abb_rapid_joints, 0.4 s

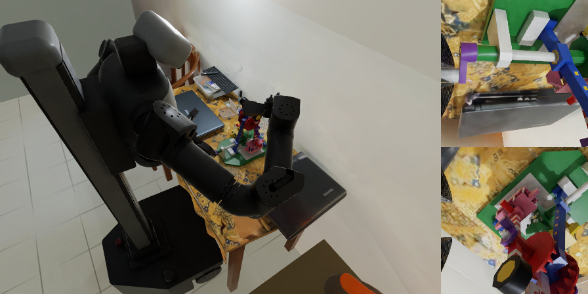R joints -61 -57 60 -115 14 0 72, 473 -124 215, 26 37 -89, 56 69 45, 37. L joints 34 34 -23 -131 82 19 13, 249 -16 68, 54 -72 -43, 3 -50 86, 15. Camera -62 -707 959, 30 60 -74, 89 -45 0
T_ROB_R: MoveAbsJ [-61.0,-57.0,60.0,-115.3,13.8,0.4,71.8], vmax, fine, tool0;
T_ROB_R: g_MoveTo 36.8;
T_ROB_L: MoveAbsJ [33.9,34.4,-22.5,-131.1,82.4,18.9,13.3], vmax, fine, tool0;
T_ROB_L: g_MoveTo 14.7;

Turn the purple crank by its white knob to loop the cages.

T_ROB_R: g_MoveTo 38.2;
T_ROB_L: g_MoveTo 33.4;
